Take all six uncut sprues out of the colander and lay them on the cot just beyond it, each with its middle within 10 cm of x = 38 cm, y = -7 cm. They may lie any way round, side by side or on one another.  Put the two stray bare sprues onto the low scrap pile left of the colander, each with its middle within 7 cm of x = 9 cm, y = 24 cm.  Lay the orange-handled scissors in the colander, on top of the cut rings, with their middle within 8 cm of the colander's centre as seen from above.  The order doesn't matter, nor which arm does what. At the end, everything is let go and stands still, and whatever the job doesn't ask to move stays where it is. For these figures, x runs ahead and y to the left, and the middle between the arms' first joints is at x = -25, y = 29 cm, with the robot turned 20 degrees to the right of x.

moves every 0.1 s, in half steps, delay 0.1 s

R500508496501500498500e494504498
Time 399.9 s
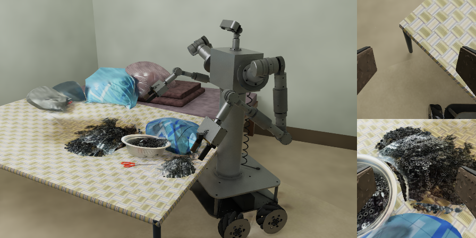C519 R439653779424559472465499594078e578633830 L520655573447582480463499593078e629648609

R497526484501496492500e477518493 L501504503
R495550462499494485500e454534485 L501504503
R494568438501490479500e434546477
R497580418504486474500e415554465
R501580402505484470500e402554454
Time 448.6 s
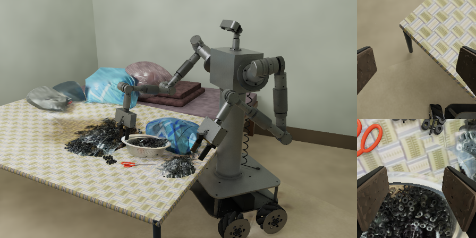C519 R416688698489599493425496566052e483632769 L520655573447582480463499593078e629648609

R534478511510484491500
R506494500
hold
hold
R507514503501496498500e504504500
R525550512507482492500e517508494
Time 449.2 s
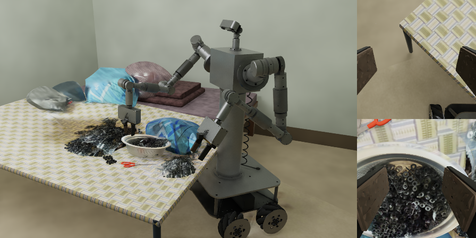C519 R423684700495600499418497557052e483631767 L520655573447582480463499593078e629648609

R552586522515466484500e531514486
R574606526515456478500e539516483
R584608528514456475500e542516484
R578590525512462479500e535512486
R554556516508474486500e524508492
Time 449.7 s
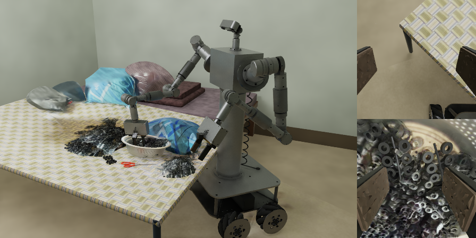C519 R439708706511599512403507525052e491634765 L520655573447582480463499593078e629648609

R521522506502492494500e510504497
R503504499
hold
hold
hold
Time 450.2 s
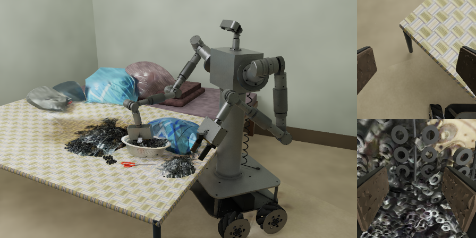C519 R444714708514598515402512518052e494635764 L520655573447582480463499593078e629648609

hold
R500502500
R502506501497500501500
R502504501
R502504501
R500506500497500501500
R501506498
R502506501
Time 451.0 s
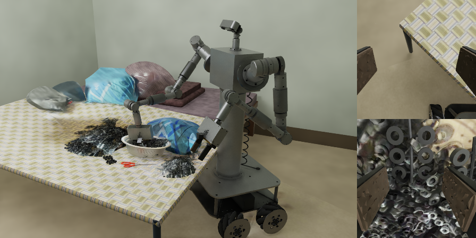C519 R443715708513598513402510518052e494636765 L520655573447582480463499593078e629648609

R500506500497500501500
R500504500
R502504501
R502506501
R502508501
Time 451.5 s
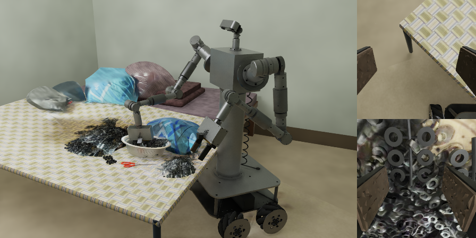C519 R443716708512599512402510518052e495637765 L520655573447582480463499593078e629648609

R502506501
R500506500
R500506500
R502506501
R501506503
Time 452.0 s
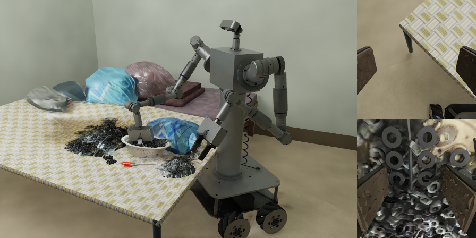C519 R444717708512599511402510518052e495637765 L520655573447582480463499593078e629648609

R500504500500498500495
R500500500500500500495
R500500500500500500494
R500502500500500500494
R500500500500500500494
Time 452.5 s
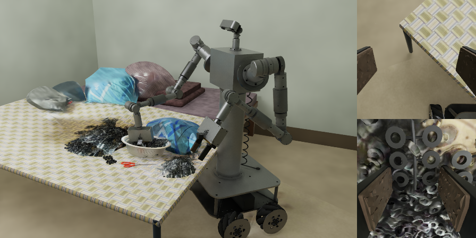C519 R443718708512599511402510518043e495637766 L520655573447582480463499593078e629648609

R500500500500500500494
R500500500500500500494
R499472497500500500495
R495446496500500500507
R488424491495506507500
